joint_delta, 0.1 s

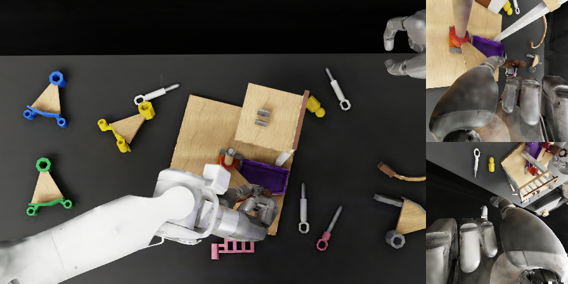R joints 101 -51 -16 70 -81 13 7, 583 -268 250, 1 26 -97, -100 6 0, 18, tips -47 -81 194, -43 -105 194, -26 -77 96, -8 -80 90, 10 -86 79. L joints 59 -37 5 97 137 -38 17, 346 -68 110, 62 -59 -51, -68 -73 2, 13, tips -44 84 190, -43 106 191, -25 79 99, -6 81 93, 14 87 84. Camera 260 33 1030, 20 0 -98, 2 -100 0

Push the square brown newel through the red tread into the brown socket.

R500500500500500500500502t500499500i500500500r500500500l500500500 L481504519493489490505487t500500500i500500500m500500500
